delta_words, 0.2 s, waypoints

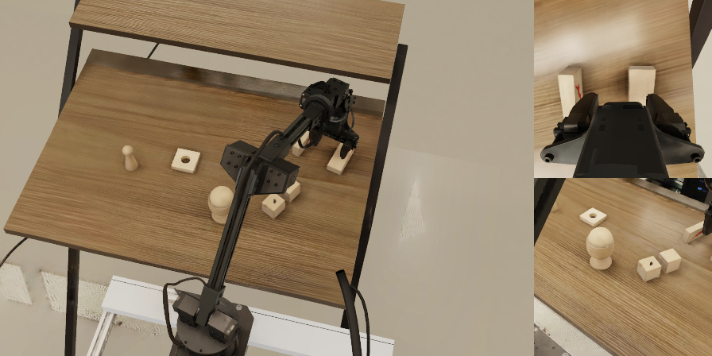R 122 1141 820, 0 100 0, 88 0 -48, 49. Camera 1182, 0 84 55, 100 0 0

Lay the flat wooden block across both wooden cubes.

R right 7 down 1 near 1 ccw 1 tipright 1 open 1
